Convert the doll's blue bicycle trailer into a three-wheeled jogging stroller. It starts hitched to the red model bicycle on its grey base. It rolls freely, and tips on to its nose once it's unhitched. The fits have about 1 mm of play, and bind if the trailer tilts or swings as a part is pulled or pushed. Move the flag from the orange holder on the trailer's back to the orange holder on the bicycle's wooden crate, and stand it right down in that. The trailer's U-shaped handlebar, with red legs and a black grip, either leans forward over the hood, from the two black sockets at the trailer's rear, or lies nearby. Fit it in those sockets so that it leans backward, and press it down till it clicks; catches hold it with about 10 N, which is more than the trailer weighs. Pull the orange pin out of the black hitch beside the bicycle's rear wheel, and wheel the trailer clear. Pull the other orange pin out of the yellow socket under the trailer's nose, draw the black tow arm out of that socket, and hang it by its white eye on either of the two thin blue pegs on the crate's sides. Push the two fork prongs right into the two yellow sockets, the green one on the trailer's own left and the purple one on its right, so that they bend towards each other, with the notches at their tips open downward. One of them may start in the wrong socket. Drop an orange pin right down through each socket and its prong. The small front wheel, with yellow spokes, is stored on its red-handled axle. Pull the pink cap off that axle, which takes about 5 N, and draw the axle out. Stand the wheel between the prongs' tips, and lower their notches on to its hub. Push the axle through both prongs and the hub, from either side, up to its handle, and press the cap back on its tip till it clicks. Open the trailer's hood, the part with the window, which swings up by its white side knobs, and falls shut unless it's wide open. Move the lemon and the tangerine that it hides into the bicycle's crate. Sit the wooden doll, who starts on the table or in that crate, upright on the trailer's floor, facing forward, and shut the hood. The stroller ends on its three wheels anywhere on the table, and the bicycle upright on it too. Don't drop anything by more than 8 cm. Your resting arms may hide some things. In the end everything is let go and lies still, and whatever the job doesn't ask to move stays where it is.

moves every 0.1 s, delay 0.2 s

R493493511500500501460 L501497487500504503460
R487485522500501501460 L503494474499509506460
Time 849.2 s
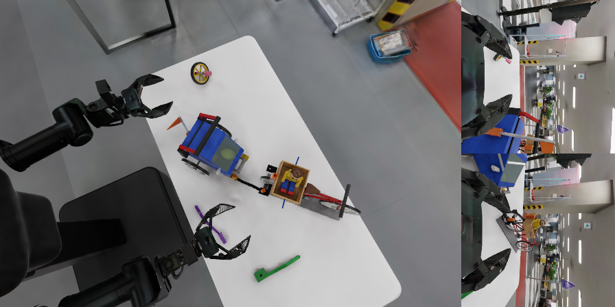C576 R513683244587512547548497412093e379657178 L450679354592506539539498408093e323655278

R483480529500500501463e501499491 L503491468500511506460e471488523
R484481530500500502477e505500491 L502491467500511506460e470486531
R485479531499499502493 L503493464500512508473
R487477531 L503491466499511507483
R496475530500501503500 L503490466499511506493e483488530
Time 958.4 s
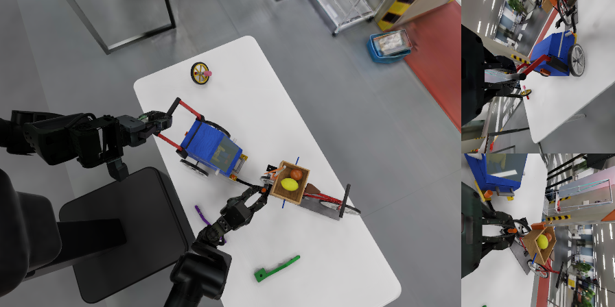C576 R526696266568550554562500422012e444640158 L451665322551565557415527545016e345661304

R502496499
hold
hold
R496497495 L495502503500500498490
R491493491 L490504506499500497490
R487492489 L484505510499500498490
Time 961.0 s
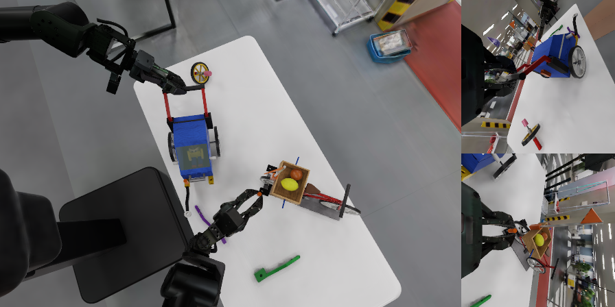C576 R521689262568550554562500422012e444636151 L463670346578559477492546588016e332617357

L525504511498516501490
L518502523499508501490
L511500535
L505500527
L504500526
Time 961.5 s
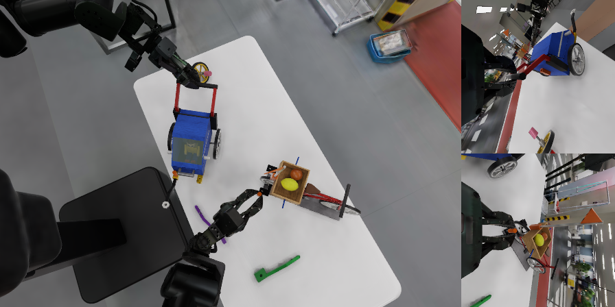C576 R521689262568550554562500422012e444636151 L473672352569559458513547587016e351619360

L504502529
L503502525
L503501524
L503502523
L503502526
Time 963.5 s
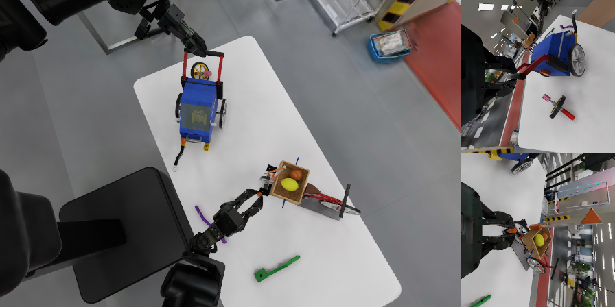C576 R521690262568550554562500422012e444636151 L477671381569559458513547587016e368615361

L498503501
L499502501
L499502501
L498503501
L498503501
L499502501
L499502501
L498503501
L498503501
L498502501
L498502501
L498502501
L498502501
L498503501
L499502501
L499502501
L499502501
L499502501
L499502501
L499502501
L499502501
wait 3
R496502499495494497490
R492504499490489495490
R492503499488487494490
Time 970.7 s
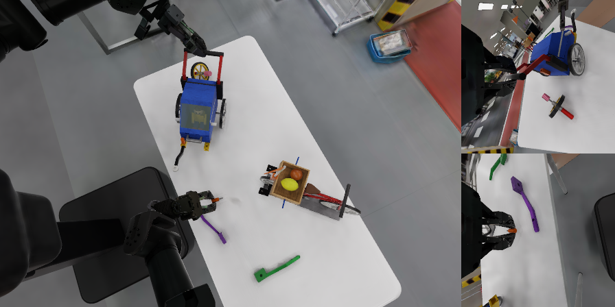C576 R482719258547587515471499596012e474607189 L477672381569559458512547587016e368615361

R500507500
R500507500
R501505500
R501502500
hold
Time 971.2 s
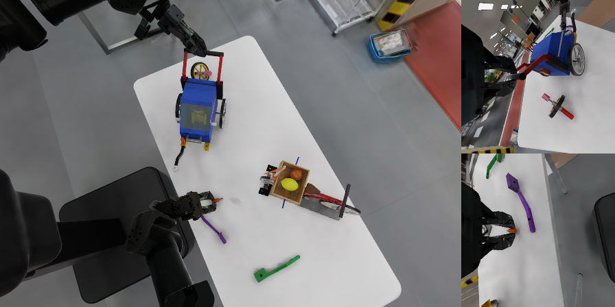C576 R482723258547587514471500596012e474610190 L477672381569559458512547587016e368615361

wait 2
R500500500500500500514
R500500500500500500514
R500500500500500500511
R500500500500500500505
hold
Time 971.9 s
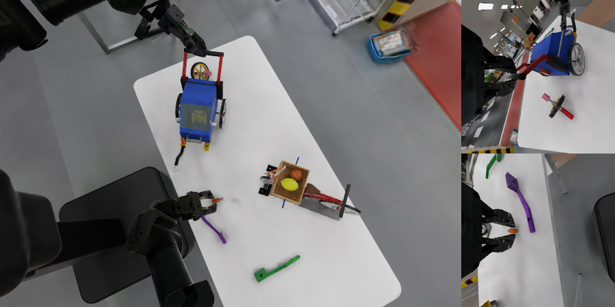C576 R482723258547587514471500596022e474610190 L477672381569559458512547587016e368615361

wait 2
R495484499
R490468497
R497466494506505502500
R505472489511510504500
R510485485512512505500
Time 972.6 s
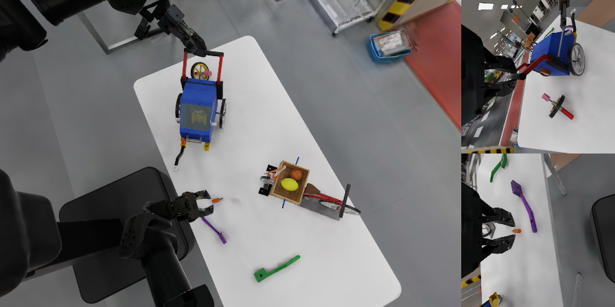C576 R479717257547587514471500596024e475607189 L477672381569559458512547587016e368615361

R511494486513513505500
R512500484513514505500
R510501484513514506500
R511500484513514506500
R511500484513514506500
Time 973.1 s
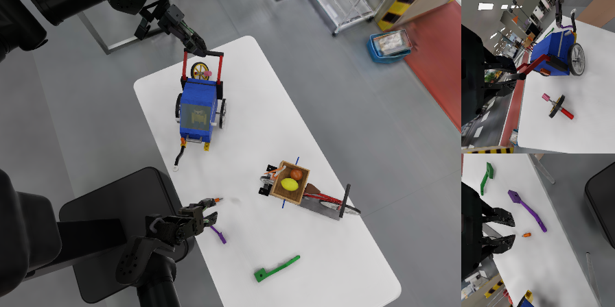C576 R485710251544586525495474596024e472606169 L477672381569559458512547587016e368615361

R511500484513514506500
R512500485513513505500
R512500484513513505500
R512500484513514506500
R512499485513514506500
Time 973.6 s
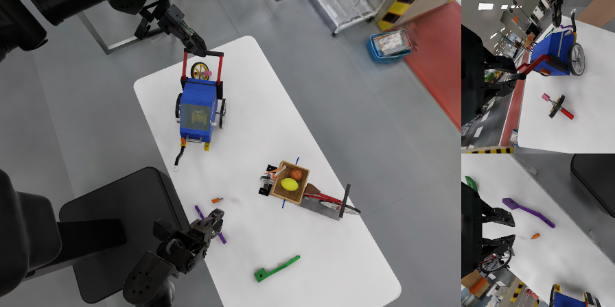C576 R491710243542583536522452585024e465607153 L477672381569559458512547587016e368615361

R512499485513513505500
R512500484513513505500
R513500483513514506500
R514499484513514505500
R515499484512513505500
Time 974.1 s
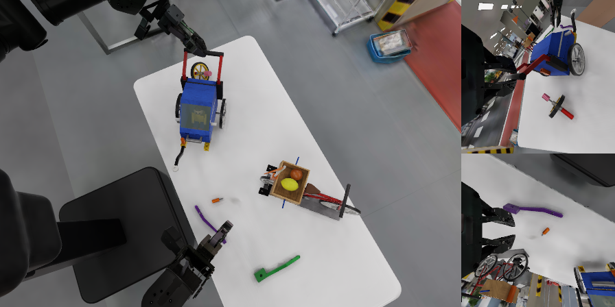C576 R496710237544578545544438565024e458607143 L477672381569559458512547587016e368615361

R513500484512513505500
R515499483513513505500
R513501483513513505500
R515500482512514505500
R513500484512513505500
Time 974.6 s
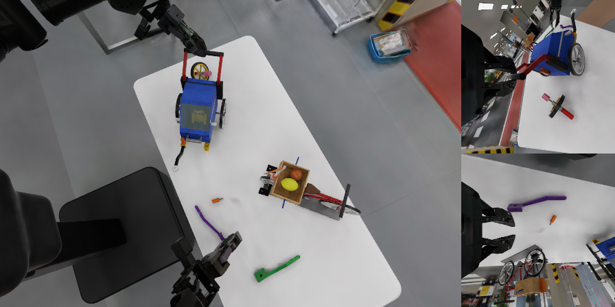C576 R503709229548570553565431532024e452605136 L477672381569559458512547587016e368615361

R515499484513513505500
R514501482513513506500
R514502482512513505500
R514502482512514505500
R513502483513513505500
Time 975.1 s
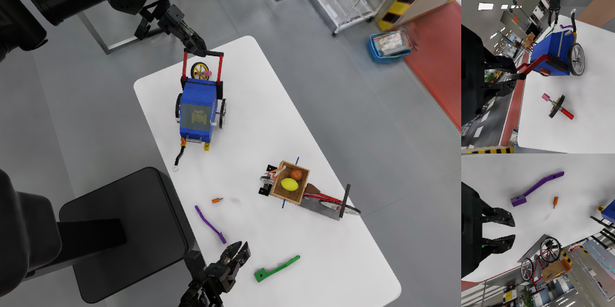C576 R510709222555562556576434498024e449605133 L477672381569559458512547587016e368615361

R513503482513513505500
R513505482512513505500
R512505484512513505500
R512504484513513506500e494511499
R512505484513513506500e493512500
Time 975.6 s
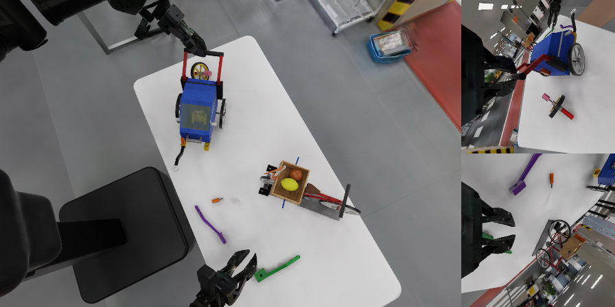C576 R517710214563554556577446464024e447607133 L477672381569559458512547587016e368615361

R512506483513513505500
R511507484512513505500
R512507484512513505500
R512506486513513505500
R511507485513513506500
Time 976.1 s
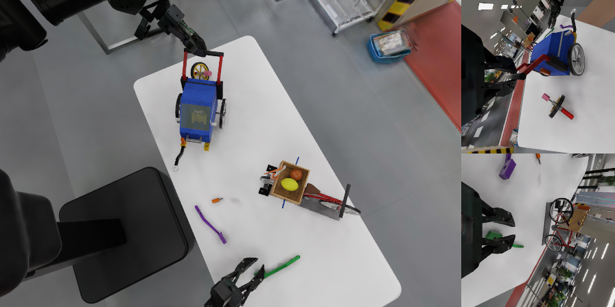C576 R523712206571548552570464438024e446612134 L477672381569559458512547587016e368615361

R510507486512511505500
R509505489510509503500
R507504491508508503500
R503502495504504502500
R503501496503503501500
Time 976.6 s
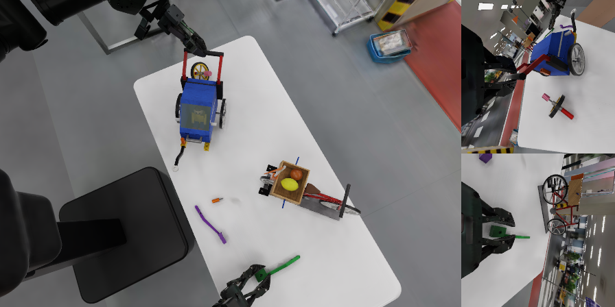C576 R529715199578543545555488417024e444619136 L477672381569559458512547587016e368615361

R505501495505504502500
R504502495505505502500
R504501495505505501500
R504502496505505502500
R504502496503503501500
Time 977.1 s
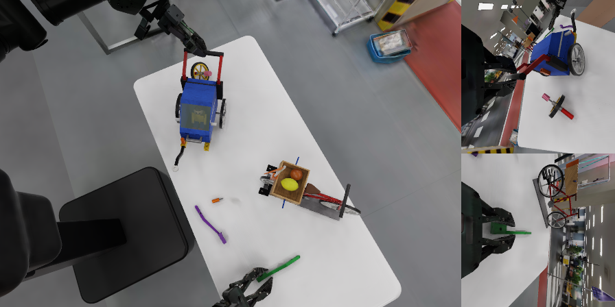C576 R531716196580543542548496412024e444621137 L477672381569559458512547587016e368615361

R502499499
hold
hold
hold
R507502504
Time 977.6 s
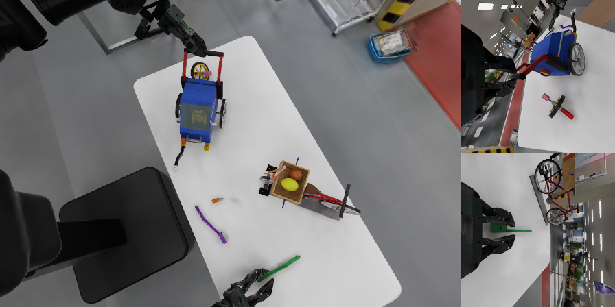C576 R532717195581542541545500411024e443622138 L477672381569559458512547587016e368615361

R513505507
R516505509
R515503508
R512503506
R508501504
R507501503
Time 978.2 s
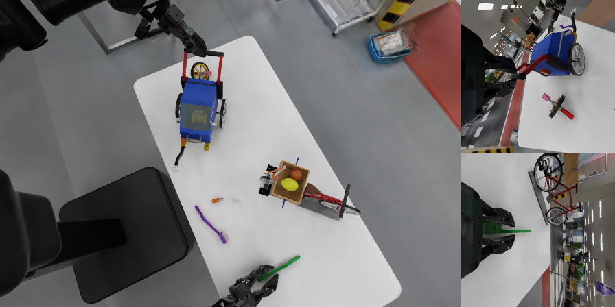C576 R537719198581542541545500411024e445626141 L477672381569559458512547587016e368615361

R507501503
R508501504
R508501504
R508501504
R506501503
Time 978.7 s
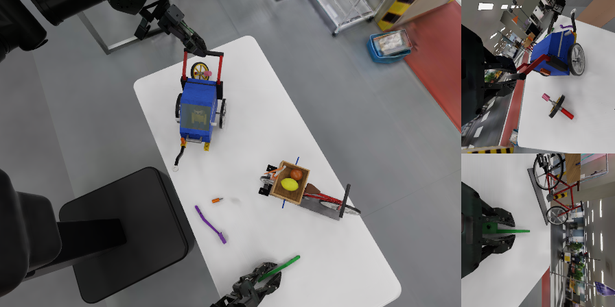C576 R540721199581542541545500411024e446627144 L477672381569559458512547587016e368615361

R504499502
R502499501
R502499501
R502499501
R502499501
R502498500
R501498501
R501498501
R502499500
R502499499
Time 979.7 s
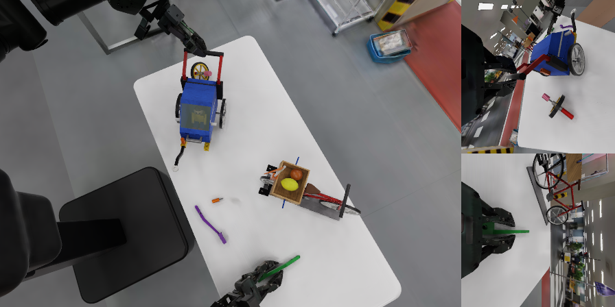C576 R541721201581542541545500411024e446629145 L477672381569559458512547587016e368615361

R502499500
R502498501
R502498501
R501498501
R501499500
R502499500
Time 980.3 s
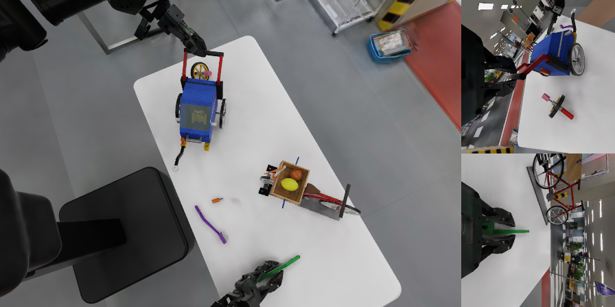C576 R541721200581542541545500411024e446629145 L477672381569559458512547587016e368615361

R502499500
hold
hold
hold
R501499500501500500475
R500499500501500500475
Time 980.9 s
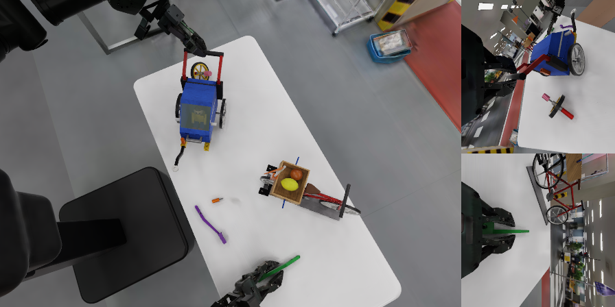C576 R542721200581542541545500411024e446629145 L477672381569559458512547587016e368615361

R500500500500500500483
R499501500500500500491
R499500500500500500490
R499500500500500500490
R499500499
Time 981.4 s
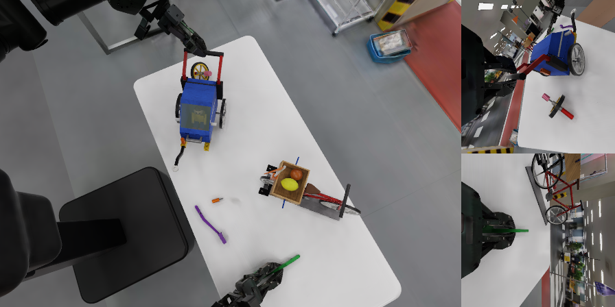C576 R542721201581542541545501411010e446628145 L477672381569559458512547587016e368615361

R500501499
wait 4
R499483500
R498465500
R492465511504498505490
R482478524507496509490
R484486523506496508490
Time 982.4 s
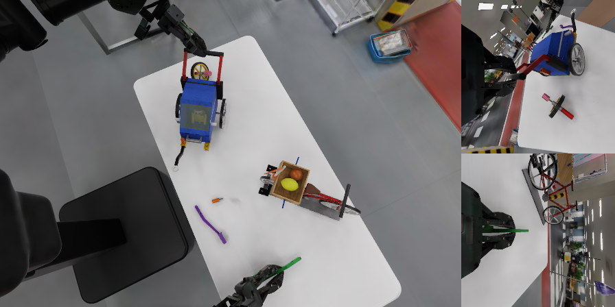C576 R541714200580543541545502411010e446623141 L477672381569559458512547587016e368615361

R484490522507497508490
R480492525508496510490
R482495522507496508490
R484493521507497508490
R480494525507496511490
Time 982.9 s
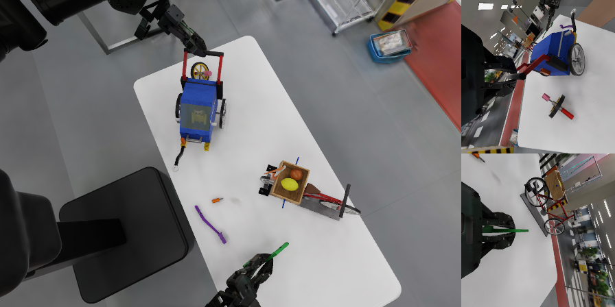C576 R531709212569550552549522415010e446615136 L477672381569559458512547587016e368615361

R484493522506496508490
R485492521507497507490
R479495524508496510490
R482494522506497509490
R484493521506497508490
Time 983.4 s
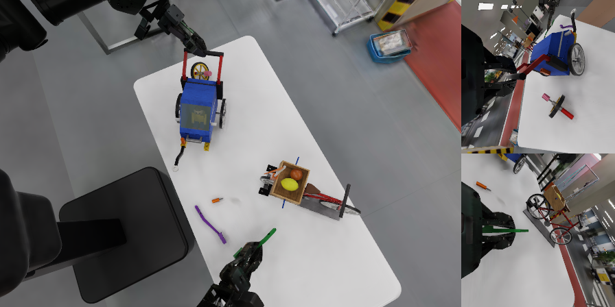C576 R521708223556554563548540422010e447613135 L477672381569559458512547587016e368615361

R480493525508496510490e498503500
R484495521507497508490e498504500
R483495521507497509490
R477497524508496511490
R483494522507496508490
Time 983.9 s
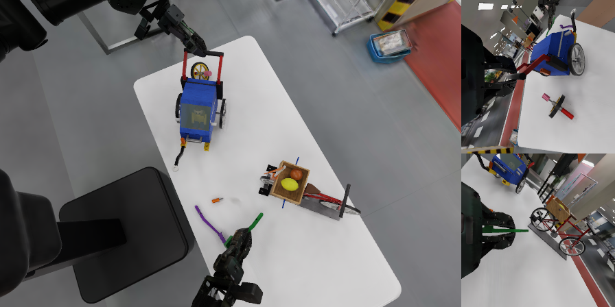C576 R513706233545554571545556430010e447613135 L477672381569559458512547587016e368615361

R482494523506496508490
R480494526507496510490
R483494522507497508490
R484495521507497508490
R480496524508496511490
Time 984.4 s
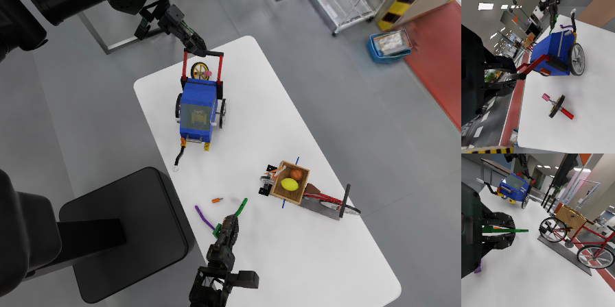C576 R500705246528551581536573442010e448615137 L477672381569559458512547587016e368615361

R483495521506496509490
R485495520506497508490
R481494525508496510490e500514510
R482496521506496508490e499514509
R484496520506498509490
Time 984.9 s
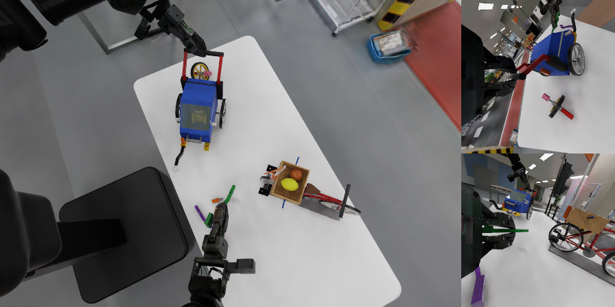C576 R490703257514544589525585454010e450619141 L477672381569559458512547587016e368615361

R479496523508497511490
R481497521507496508490
R482498520506497509490
R481496523507497511490
R482497521506496508490
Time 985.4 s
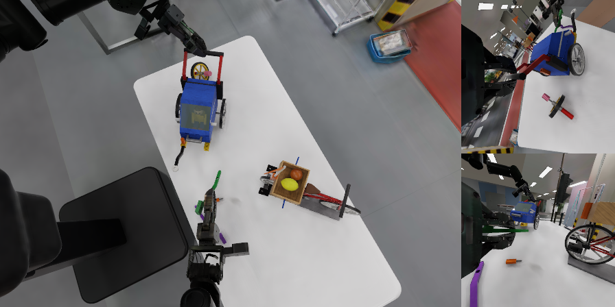C576 R480701268502534594513593466010e450626147 L477672381569559458512547587016e368615361

R486499517505497506490
R488499516505498506490
R488499515504498506490
R491499512503498505490
R494499509503498504490
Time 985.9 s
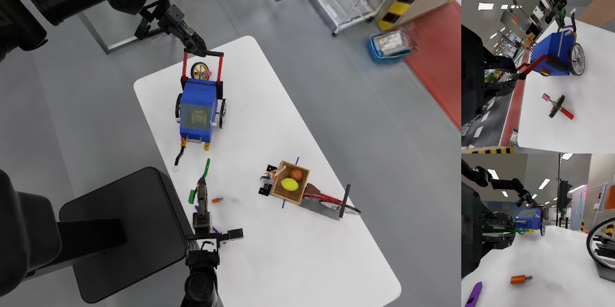C576 R473700277494524597501597476010e451631154 L477672381569559458512547587016e368615361

R497500505
R500503504
R500504504
R500505505
R500505505
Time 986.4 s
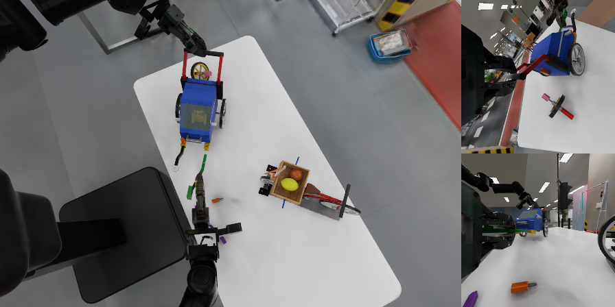C576 R470701281491520598496598480010e451634158 L477672381569559458512547587016e368615361

R500505505
R500503503
hold
hold
hold
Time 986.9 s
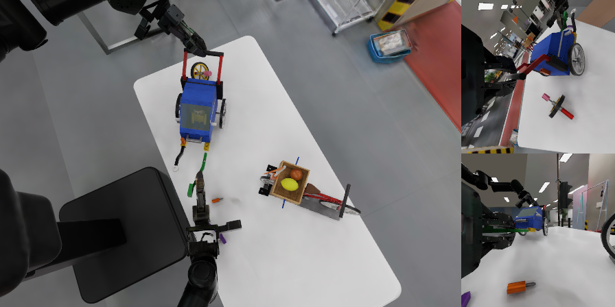C576 R470703283491520598496598480010e451636161 L477672381569559458512547587016e368615361

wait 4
R500499502500500500505
R501498504499499500500
R501498505
R503498506
R502500506
R502501506
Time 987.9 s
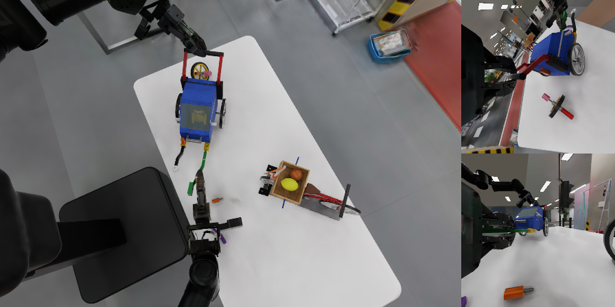C576 R470703285489520597496598479010e452635162 L477672381569559458512547587016e368615361

R502501506
R502502506
R501502507
R501502507
R502501506
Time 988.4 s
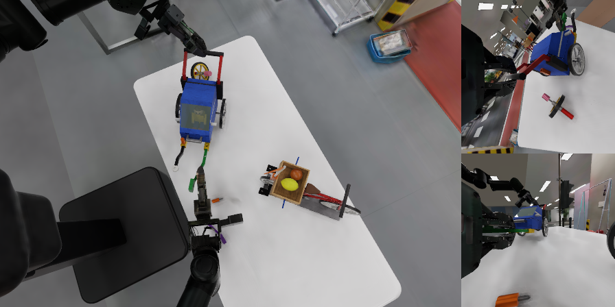C576 R470703288489521597496598479010e452636165 L477672381569559458512547587016e368615361

R502501506
R502501506
R501501506
R501501506
R502502507
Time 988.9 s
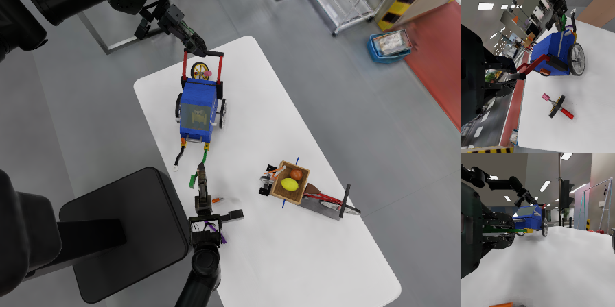C576 R471704291489521597496598479010e453637167 L477672381569559458512547587016e368615361

R502501506
R502501506
R502502506
R502502506
R502501506
